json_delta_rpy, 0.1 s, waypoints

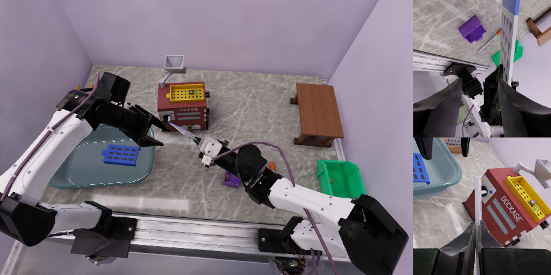R 242 14 220, 50 87 -1, 76 -43 49, 4. L 239 120 240, 25 -51 -82, 74 -44 50, 40. Camera -104 -37 849, 49 3 -87, 7 -100 1

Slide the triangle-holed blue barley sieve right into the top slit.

{"right": {"position": {"x": 0.9, "y": -2.0, "z": 2.0}, "rotation": {"roll": -0.1, "pitch": -0.5, "yaw": -0.4}, "grip": 0.00}, "left": {"position": {"x": 0.3, "y": -0.8, "z": 0.7}, "rotation": {"roll": -0.1, "pitch": -0.1, "yaw": -0.1}}}
